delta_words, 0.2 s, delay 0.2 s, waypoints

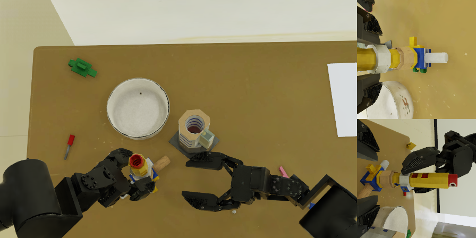R 17 1039 145, -95 26 14, 14 -1 99, 59. L -88 1027 164, 42 84 34, -61 -1 79, 48. Camera 1156, 0 96 27, 100 0 0

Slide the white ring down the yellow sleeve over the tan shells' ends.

R right 0 tipaway 0 open 1 L right 1 down 14 near 1 tipaway 0 close 44
